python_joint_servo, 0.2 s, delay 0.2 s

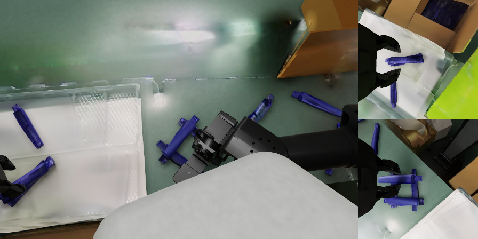R joints -51 -40 93 -127 42 45 85, 278 -77 58, 1 0 -100, 71 70 1, 34. L joints 71 86 46 -125 -158 -55 43, 280 453 82, 1 0 -100, 89 46 1, 58. Camera 144 21 869, 30 -4 -95, -13 -99 0
right.servo_j([-0.897, -0.690, 1.616, -2.222, 0.727, 0.786, 1.492])
right.gripper.move(0.034)
left.servo_j([1.242, 1.498, 0.806, -2.178, -2.765, -0.967, 0.754])
left.gripper.move(0.058)

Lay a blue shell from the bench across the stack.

right.servo_j([-0.866, -0.674, 1.631, -2.156, 0.722, 0.759, 1.437])
right.gripper.move(0.000)
left.servo_j([1.282, 1.591, 0.743, -2.082, -2.626, -0.895, 0.594])
